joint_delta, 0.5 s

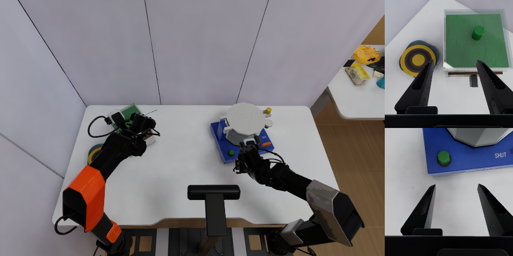R joints 40 85 -55 22 -21 23, 283 -178 115, 63 8 -77, 15 -99 1, 59. L joints -27 92 -89 48 46 -47, 352 295 222, 64 46 -61, 59 -81 1, 60. Camera -81 49 943, 53 -2 -85, -1 -100 2

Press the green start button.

done
